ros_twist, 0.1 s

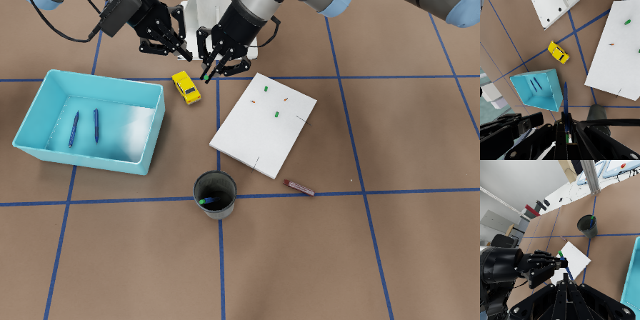R 363 -70 280, 28 65 -70, 24 -76 -61, 0. L 394 -30 250, 25 -53 -81, 42 81 -41, 11. Camera 847 -9 802, -41 7 -91, 6 100 5

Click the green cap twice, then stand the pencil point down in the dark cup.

right_twist: {linear: {x: 0.029, y: 0.011, z: 0.040}, angular: {x: -0.37, y: 0.35, z: -0.46}}
right_gripper: {position: 0.000}
left_twist: {linear: {x: -0.004, y: 0.001, z: 0.006}, angular: {x: -0.02, y: -0.60, z: -0.21}}
left_gripper: {position: 0.000}
